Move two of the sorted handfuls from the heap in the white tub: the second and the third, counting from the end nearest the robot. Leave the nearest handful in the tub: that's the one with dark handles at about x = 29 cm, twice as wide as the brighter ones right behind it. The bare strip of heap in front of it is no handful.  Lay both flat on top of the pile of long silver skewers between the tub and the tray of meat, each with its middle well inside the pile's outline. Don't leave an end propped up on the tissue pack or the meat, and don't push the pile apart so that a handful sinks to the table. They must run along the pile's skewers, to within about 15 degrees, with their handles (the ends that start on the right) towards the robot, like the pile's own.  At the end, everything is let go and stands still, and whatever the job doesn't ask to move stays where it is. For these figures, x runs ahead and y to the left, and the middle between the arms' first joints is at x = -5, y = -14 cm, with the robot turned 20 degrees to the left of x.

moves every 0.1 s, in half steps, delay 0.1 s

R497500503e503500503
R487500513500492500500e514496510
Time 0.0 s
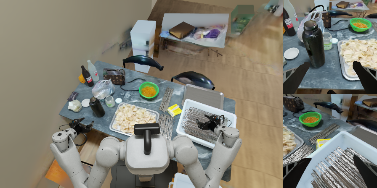C557 R606754365468559574593503537082e592755258 L405753360529558576594497466083e423755253

R473500526499484498500e531492521
R462502536497476497500e545486531
R449504543494470496500e556480540
R439508544492464494500e564474550
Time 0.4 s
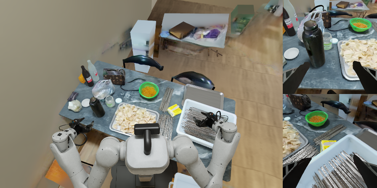C557 R600755370460561569587502549082e598753262 L405753360529558576594497466082e423755253

R432514542490460491500e566466558
R431520539488458489500e569456565
R433528532483458487500e569446571
R442538522479460482500e566434575
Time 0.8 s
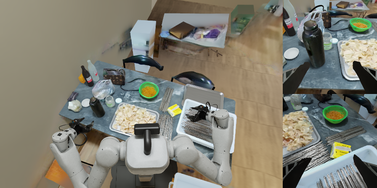C557 R586758378447569550570502572082e612745274 L405753360529558576594497466082e423755253

R453544512477460476500e560424577
R469550502474464473500e552414577
R487552492471468470500e541408577
R510552486471472465500e531402572
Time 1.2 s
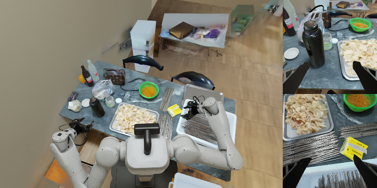C557 R577767380450584522548506587082e623729290 L405753360529558576594497466082e423755253

R533548480471476464500e521398567
R554542477471482464500e509398558
R567530475472488463500e500400551
R578522473476492462500e492408545
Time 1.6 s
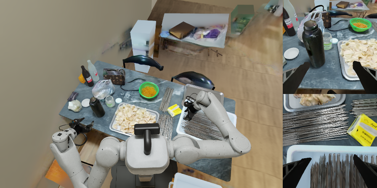C557 R585776376472596496537514592082e627708303 L405753360529558576594497466082e423755253

R587508476479496463500e486412534
R586496481482498466500e483420529
R578492480486500471500e482432521
R566488482488502477500e484446514
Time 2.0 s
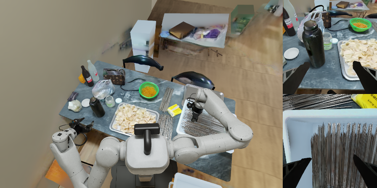C557 R602778371497598482538518591082e625692310 L405753360529558576594497466082e423755253

R551486489492502482500e487462511
R530492494497500491500e491478505
R512496498e496490501
R504498501
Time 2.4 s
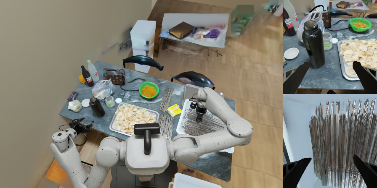C557 R610776369507597477540518590082e622684312 L405753360529558576594497466082e423755253

hold
hold
hold
R501500502500498500460
R500500500500496500460
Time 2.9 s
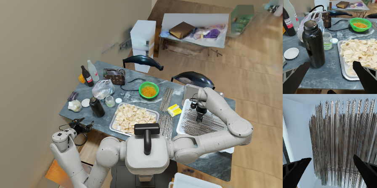C557 R610776369508597477540518590075e622684312 L405753360529558576594497466082e423755253

R500500500500498500460e493482504
R500500500500500500463e493482504
R502498499499500498476
R500500500500500500490
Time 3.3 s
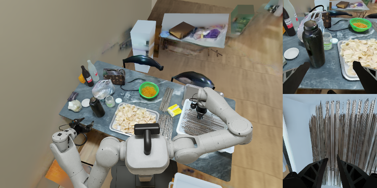C557 R611775369508597477539518590018e621682312 L405753360529558576594497466082e423755253

hold
hold
hold
hold
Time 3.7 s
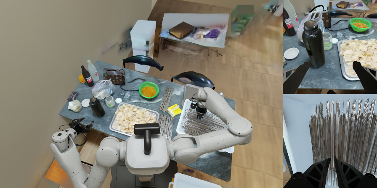C557 R610776369508597477539518590012e621682312 L405753360529558576594497466082e423755253

hold
R502504499500498500500e499498498
R511518494502494499500e497492499
R518536485503490501500e495486498
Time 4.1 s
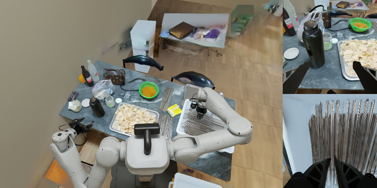C557 R611776369508597478538518591012e621681312 L405753360529558576594497466082e423755253

R524548477501488504500e492482496
R528556469504490505500e492478494
R527562463507492508500e489474491
R526560457510498511500e488472489
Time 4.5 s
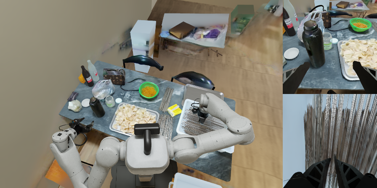C557 R616787365506598483530515594012e620677311 L405753360529558576594497466082e423755253

R523552456513504513500e487470487
R523542456515510514500e487472486
R522532461517514511500e488474485
R523522469515516507500e489478487
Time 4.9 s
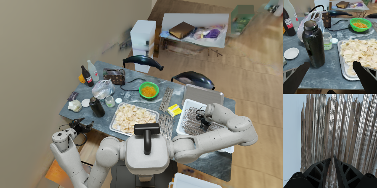C557 R620797358496600495532506595012e617672309 L405753360529558576594497466082e423755253

R518512477513514506500e492484490
R511506483508508504500e495490491
R504502492e499496496
hold
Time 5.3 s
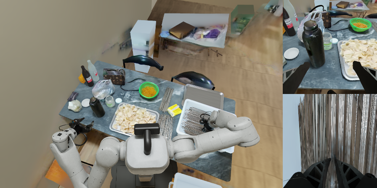C557 R623799354492600503539500592012e616669307 L405753360529558576594497466082e423755253

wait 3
R501502502
R501504504
R501508502
R501508502
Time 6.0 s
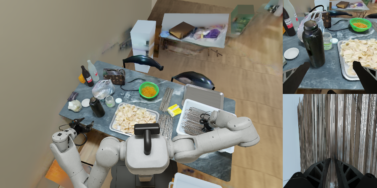C557 R623800355492600504539500592012e616669307 L405753360529558576594497466082e423755253

R503506501500498500500
R503504501
R502506499
R500508500
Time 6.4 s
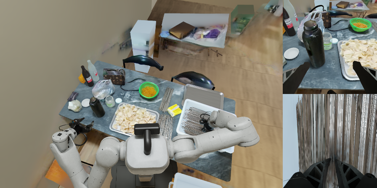C557 R623800355492600504538500592012e616670308 L405753360529558576594497466082e423755253

R500508500
R502506499
R502506499
R501506497
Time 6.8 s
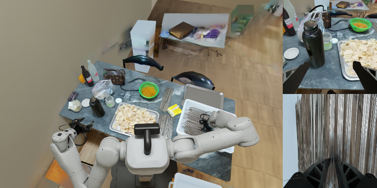C557 R623801355491600504538500593012e617671308 L405753360529558576594497466082e423755253

R501506497
R501506497
R501508496
R501506497
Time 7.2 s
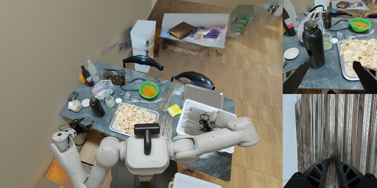C557 R623802355491600504538500593012e617672308 L405753360529558576594497466082e423755253

R501504497
R501504497
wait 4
R499502498
R499504498
R499506498
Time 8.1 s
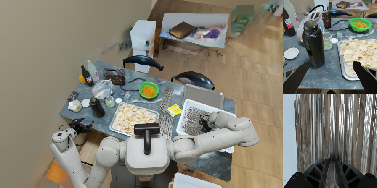C557 R623803355492600504538500592012e617672308 L405753360529558576594497466082e423755253

R499504498
R500502500500500500488
R500500500500500500488
R500500500500500500491
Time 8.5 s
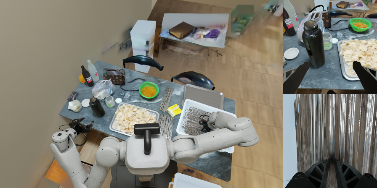C557 R623804355491600503538500592010e618672308 L405753360529558576594497466082e423755253

R500500500500500500491
R500500500500500500491
R500494500
R500488500
R498478501
R498472501
R499468503
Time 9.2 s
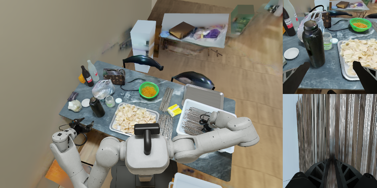C557 R623801355492600503538500592010e616670308 L405753360529558576594497466082e423755253

R499468503
R499468503
R500468500
R500474500
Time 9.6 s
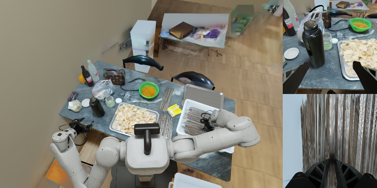C557 R623795355492600503538500592010e614666306 L405753360529558576594497466082e423755253

R498474501500502500491
R498470501
R501468502500504500491
R500468500
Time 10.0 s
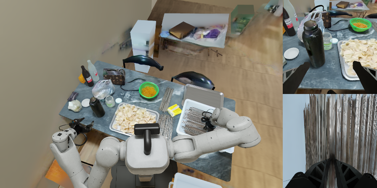C557 R623790355492600503540500592010e611663305 L405753360529558576594497466082e423755253

R500474500500504500491
R499474503502512499491
R500472500500520500491
R500468500500522500491
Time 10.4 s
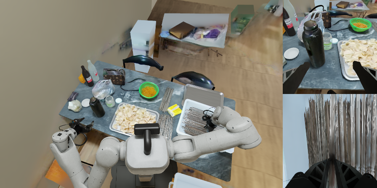C557 R623785355492600504546500589010e609660303 L405753360529558576594497466082e423755253

R500476500499514498491
R500488500
R498496501
hold
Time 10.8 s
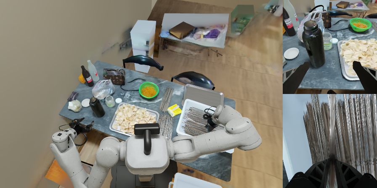C557 R623781355493600504553500585010e607657301 L405753360529558576594497466082e423755253

hold
R496496506503502501491e499498498
R490494514504504501491e496496501
R481492525507506502491e494494506
R473488537507510502491e489492512
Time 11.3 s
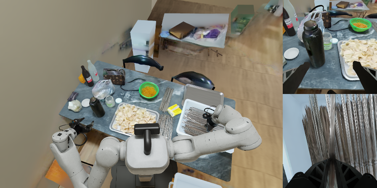C557 R621780357492599507555499583010e607657301 L405753360529558576594497466082e423755253

R465486546508512504491e487488517
R455484554510514503491e484486520
R449484554510516503491e481486524
R438482553508516506491e477484527
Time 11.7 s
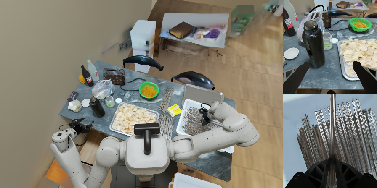C557 R613777367490599514564495576010e604655305 L405753360529558576594497466082e423755253

R433484551504518507491e476484529
R427488546502520506491e475486532
R423494539500520506491e471486533
R419498528498518507491e470488536
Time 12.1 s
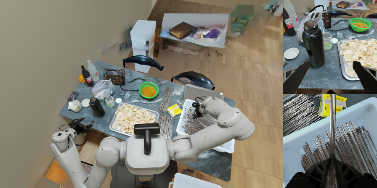C557 R599774377488597519576497565010e599651311 L405753360529558576594497466082e423755253

R419504515493518504491e469488534
R417508503491518505491e470490536
R415512493487516505491e469492534
R418514482484514503491e469494534
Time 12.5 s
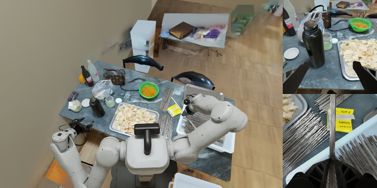C557 R582774380486598516585503552010e593649318 L405753360529558576594497466082e423755253

R419516475484512503491e471496533
R426516464482512502491e472498531
R435516459482510502491e474498528
R442516461484506501491e477500525
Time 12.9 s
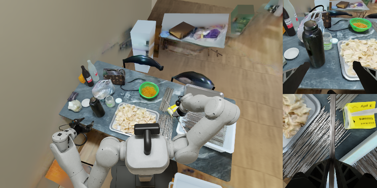C557 R566777374485599506590511542010e587648324 L405753360529558576594497466082e423755253

R453514461483506500491e481502524
R460510465485504501491e485502518
R472506474489502499491e489500512
R486504484494502500491e492500507
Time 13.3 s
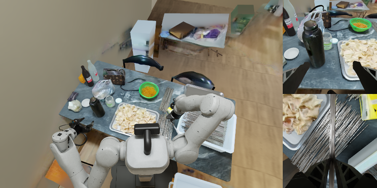C557 R557779367484599496592516536010e583648328 L405753360529558576594497466082e423755253

R494502494e497500503
R499502498
hold
hold
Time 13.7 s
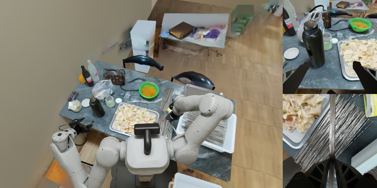C557 R555780366484599494592517535010e583649329 L405753360529558576594497466082e423755253

hold
R497506503e500504506
R486520509504500501491e504512518
R470536517509502501491e511524532
R457550517511506502491e516538545
R448560516512510504491e519550555
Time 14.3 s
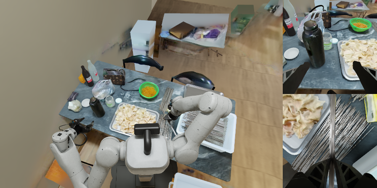C557 R552785369484599500593515535010e584652334 L405753360529558576594497466082e423755253

R446566510511516502491e523562560
R452568502511524501491e525572561
R461568490506530500491e526580557
R475564477501536496491e526584550
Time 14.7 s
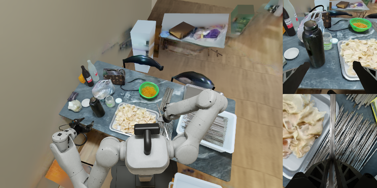C557 R543798373485598513597512521010e589665345 L405753360529558576594497466082e423755253

R488556464497540491491e524584540
R498548452494540489491e524580532
R508540444490538489491e520572523
R513530445487532487491e518562515
